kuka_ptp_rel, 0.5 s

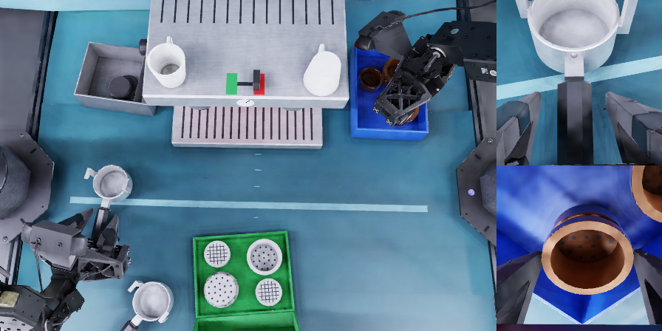R joints -38 -5 47 1 49 8, 158 -271 47, -1 -3 -100, 68 -73 1, 59. L joints -53 18 46 40 76 -160, -55 265 32, 82 -17 -55, -21 -98 0, 41. Camera -173 -2 801, 27 1 -96, 2 -100 -1

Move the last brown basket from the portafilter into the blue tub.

R: GRIP(48.5)
L: PTP_REL {A1 -1.23, A2 -21.32, A3 -2.40, A4 -9.34, A5 4.47, A6 8.62}
L: GRIP(67.4)
